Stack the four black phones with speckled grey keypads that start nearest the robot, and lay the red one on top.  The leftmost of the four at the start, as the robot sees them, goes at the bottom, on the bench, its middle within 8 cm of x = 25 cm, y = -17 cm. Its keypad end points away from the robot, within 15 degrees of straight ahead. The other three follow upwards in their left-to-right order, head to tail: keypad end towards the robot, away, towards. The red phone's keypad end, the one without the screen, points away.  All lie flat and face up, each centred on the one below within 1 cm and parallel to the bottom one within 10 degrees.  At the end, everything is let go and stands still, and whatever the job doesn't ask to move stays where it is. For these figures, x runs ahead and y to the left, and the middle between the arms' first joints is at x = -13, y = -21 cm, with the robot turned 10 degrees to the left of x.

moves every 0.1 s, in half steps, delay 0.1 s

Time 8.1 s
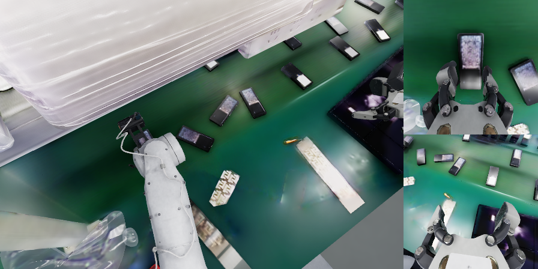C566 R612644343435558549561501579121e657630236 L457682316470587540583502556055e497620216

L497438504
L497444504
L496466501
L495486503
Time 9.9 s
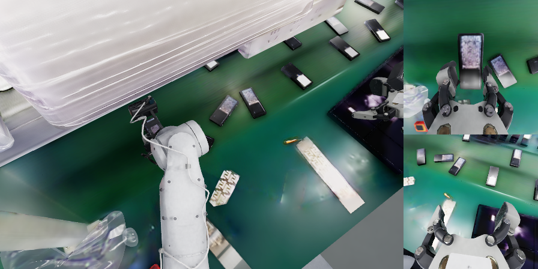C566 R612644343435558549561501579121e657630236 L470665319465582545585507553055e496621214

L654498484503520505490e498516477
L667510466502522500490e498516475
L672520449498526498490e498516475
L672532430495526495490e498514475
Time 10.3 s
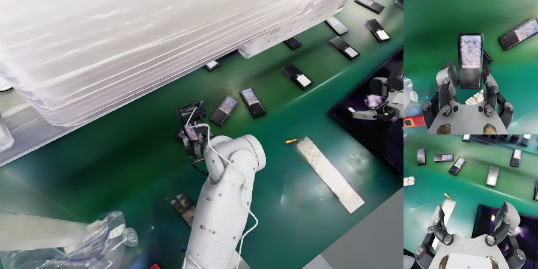C566 R612644343435558549561501579121e657630236 L501665315470581551591508541055e495624209

L660536418493524493490e498514475
L643536411494522491490e498512477
L617532416493518493490e498510479
L586526429493516495490e499508486
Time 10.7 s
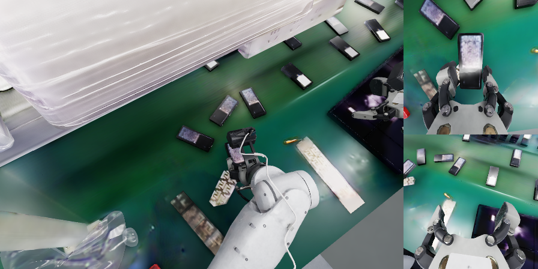C566 R612644343435558549561501579121e657630236 L531672298482584551596504527055e495626205

L551516455495510495490e499504492
L520506481e501502496
L507500495
L504500499
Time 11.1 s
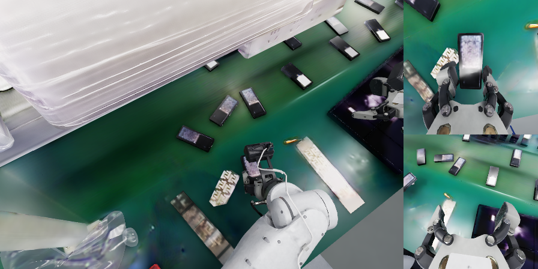C566 R612644343435558549561501579121e657630236 L540675291487586550598503521055e495627203

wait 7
L498520500
L498536498
L497538495
L498530498e538522470
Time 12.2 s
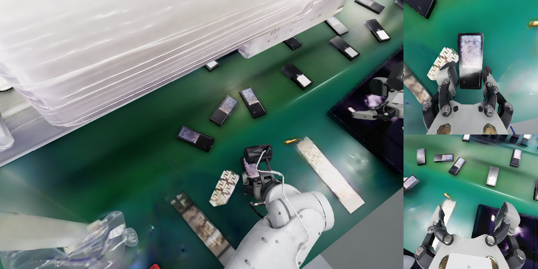C566 R612644343435558549561501579121e657630236 L540679291488586550598502521055e496629201

L498526500e545524468
L503528492
L499522496
L498514498
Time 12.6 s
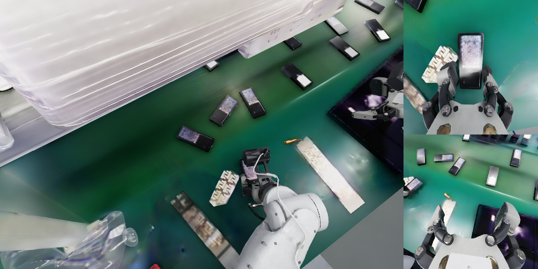C566 R612644343435558549561501579121e657630236 L540683291487586550598502521055e502632196

L500514498e532512482
L500514500e537512478
L503518494
L498514498
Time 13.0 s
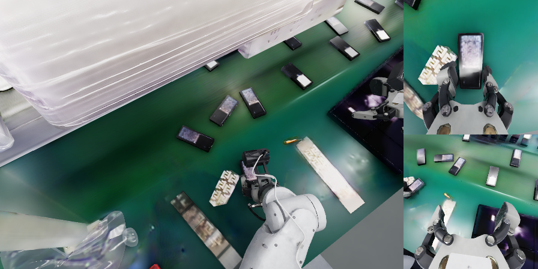C566 R612644343435558549561501579121e657630236 L540686290488586550598502521055e506634193

L498506500
Le513502496
Le513502496
hold
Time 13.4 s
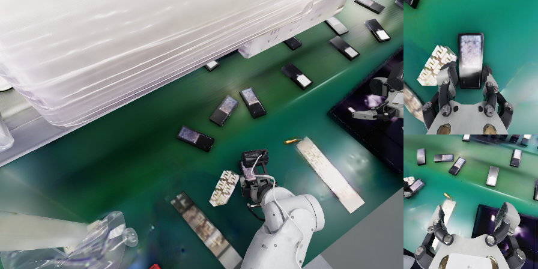C566 R612644343435558549561501579121e657630236 L540687291487586550598502521055e507634193

hold
hold
hold
hold
R500500500500500500460 L498500500498500500524
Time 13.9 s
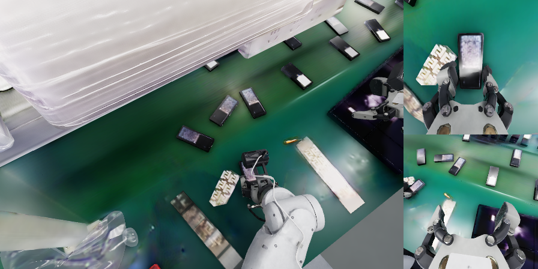C566 R612644343435558549561501579121e657630236 L540687290488586550598502521055e508634192

R500500500500500500460 L500500500498500500524
R500500500500500500470 L500492502500500500520
R500500500500500500489e521484498 L500486502500500500505e515502495
R478506498498498498500e522486502 L502472502e517502495
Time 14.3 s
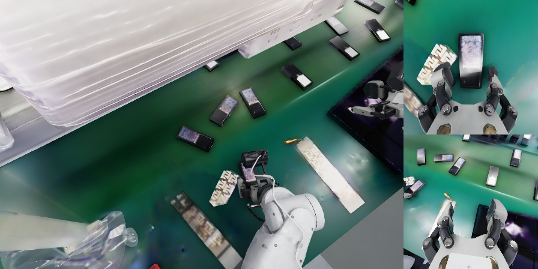C566 R612644343435557549561501579080e657630236 L540686290487586549598503521077e508634193

R457516492495496493500 L507464497
R437514490495496493500 L500444500
R428512493495496493500 L492430501502502500500
R438508495497496495500 L491438504e501500504
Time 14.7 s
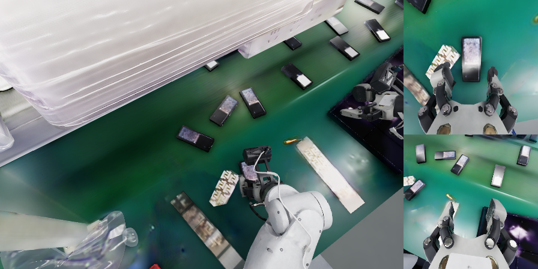C566 R604648342437562546560501580079e658629238 L540678290487587548598502521077e509634193

R440508495497496495500 L472452499502508500500e487502492
R434512494495496493500 L457458490500514498500
R424512492495494493500 L439456491502514500500
R450506495 L460468497504508501500
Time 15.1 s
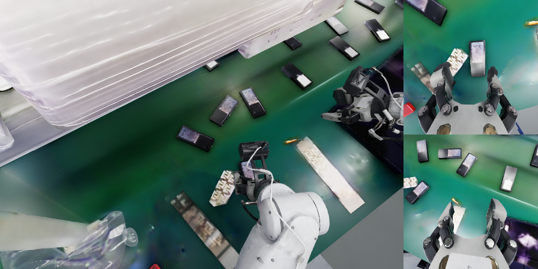C566 R589651340440568542558501582079e655631243 L532667289492586550599502512077e503634191

R452506495499496496500 L454484496504510501500
R442512495497498493500 L441496491502518500500
R426512492497496493500 L421496489502516502500
R450506497e500494533 L447496492502510502500
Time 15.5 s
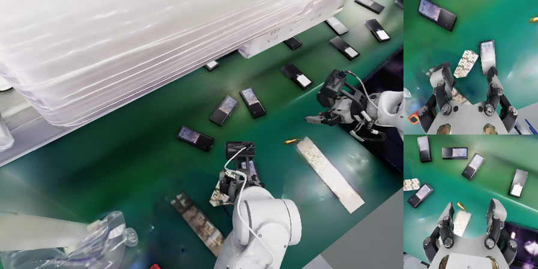C566 R578654339442572539556500583079e652632248 L521665287497585553600503501077e494633186

R450508495496496497500e500492535 L449498492504510501500e445484478
R442516493496496491500 L441502489502518498500e431478469
R428516493495496493500 L417500489503518505500
R450506497 L444496494504510503500
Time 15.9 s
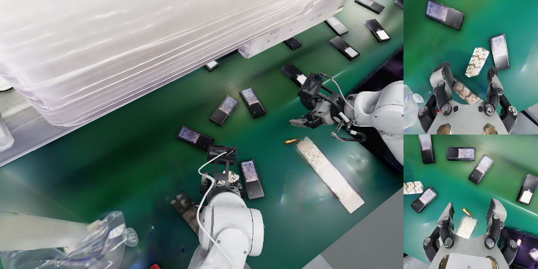C566 R569656337445575536555501584079e649632255 L512665286503584554600502491077e484630181

R450508497497498495500e488494534 L447500492502510502500
R440516495495498493500e479494545 L441502489502518500500e444468471
R430516493498494491500 L421504487502516502500e437460468
R454510496499496496500 L441502491501510504500
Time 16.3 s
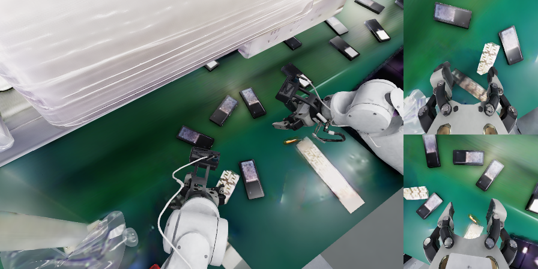C566 R557659336448579532553501585079e644632262 L501665284509583555598503480077e475626176

R450508495496498497500 L447500492502510502500
R440516495495498493500e462494540 L441502489502516498500
R424516492495496493500e455492545 L423504490502514500500
R454508498 L449502492500508502500
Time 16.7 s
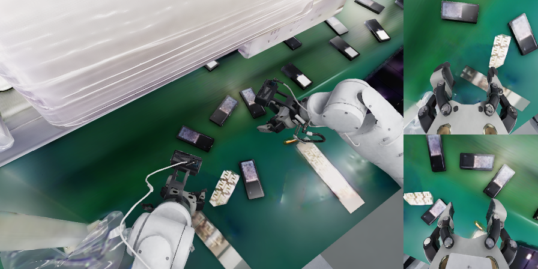C566 R544662334451583528551501586079e634632269 L487666282516582555595503468077e467620171

R454508498499498496500 L460500495500506502500
R442516495497498493500 L461500493502510500500
R425518490495496493500e444488536 L449502492502510502500
R452510495e472484531 L466502496
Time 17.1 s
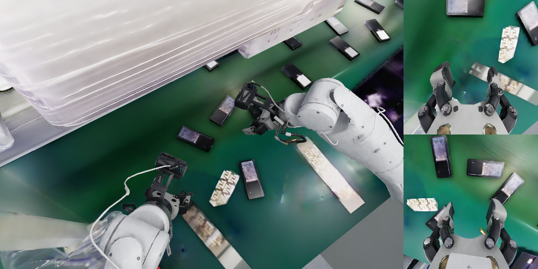C566 R535664333455585525549501587079e626631273 L481666281519581555593504462077e464617168

R455508500499498496500 L484500499
R442516497497498493500
R426518492495496493500
R454510496
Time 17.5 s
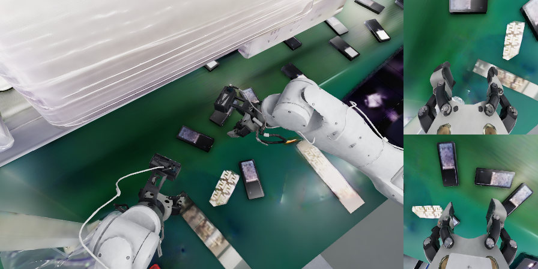C566 R524667332458588522547501588079e617629279 L478666280519581555592505461077e463616168

R456510498499500496500e463478524
R442518497498500491500e446472527
R428516493498496491500
R454510498
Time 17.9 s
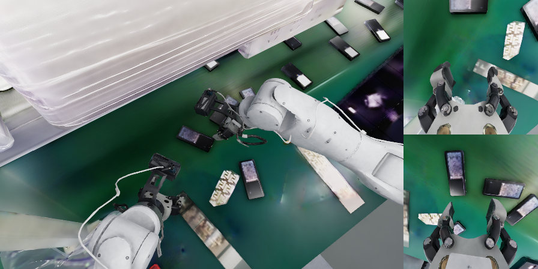C566 R511670330463591518546501589079e604624282 L478666280519581555592505461077e463616168

R458512498497498495500
R451516499497498493500
R446510496499498496500
R458510498499500496500
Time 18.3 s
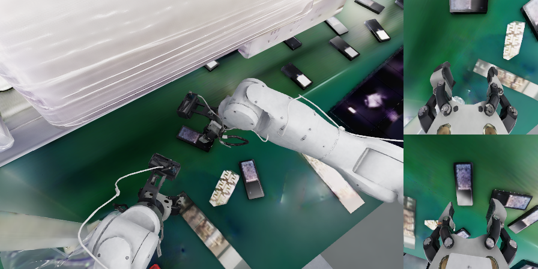C566 R501672329466593516544501590079e594620283 L478666280519581555592505461077e463616168

R478508500e478478510
R482506501500500498500e484480511
R484508507
R481508503500500498500
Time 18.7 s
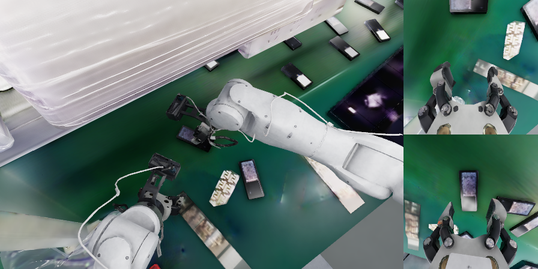C566 R497674329469594515544500590079e587616284 L478666280519581555592505461077e463616168

R482506499
R487504502500500500500
R489506502
R489506502500500498500
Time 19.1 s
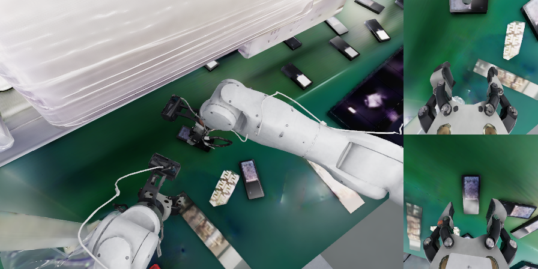C566 R494674329469594514543501590079e583613284 L478666280519581555592505461077e463616168

R488506500
R487504502
R493504503
R499502504
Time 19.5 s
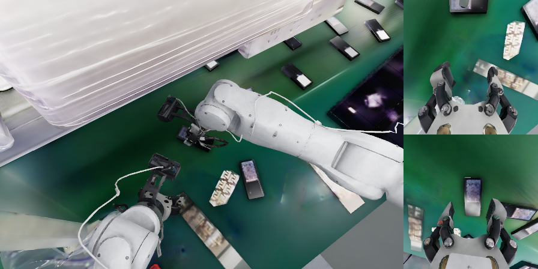C566 R492675328470595514543500590079e581612283 L478666280519581555592505461077e463616168

R501502504
R501504504
R501504504
R501504504
R502504502
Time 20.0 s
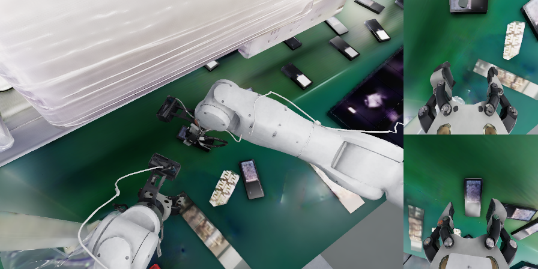C566 R492675328470594514543500590079e581611283 L478666280519581555592505461077e463616168

R502502502
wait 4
R506520503498502500500
R507534505
R508536501
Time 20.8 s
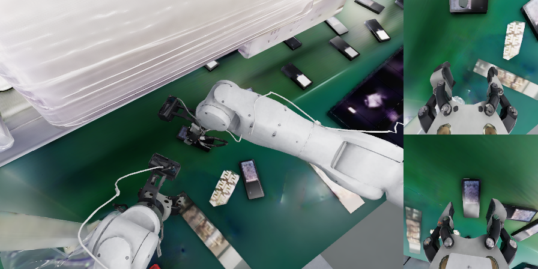C566 R493678330470594514544500590079e581612283 L478666280519581555592505461077e463616168

R500526498
R497522495
R497518495
R497514495
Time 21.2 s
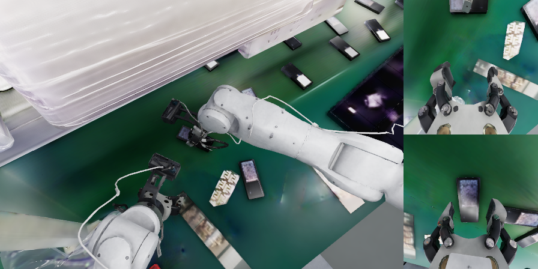C566 R494683330470594514545500590079e580612282 L478666280519581555592505461077e463616168

R497512495
R495512495
R495512495
R496510497
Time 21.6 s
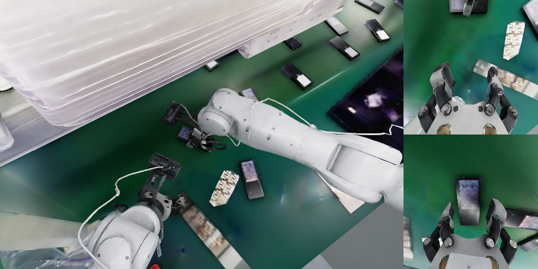C566 R494686330471595514545501590079e579612282 L478666280519581555592505461077e463616168

R496504497
R494498497
R494496497
R494496497
